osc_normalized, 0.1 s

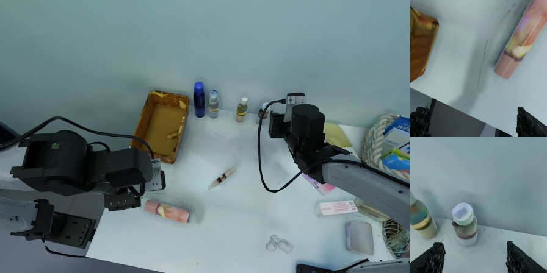R 433 -211 149, 86 19 -47, 21 -98 0, 51. L 127 149 176, 24 -9 -97, -92 -34 -20, 69. Camera -5 -52 710, 49 9 -87, 18 -98 0

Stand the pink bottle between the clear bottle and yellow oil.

[-0.001, 0.002, 0.000, 0.000, 0.000, 0.000, -0.08, -0.030, -0.045, -0.047, 0.026, 0.006, -0.066, -0.47]
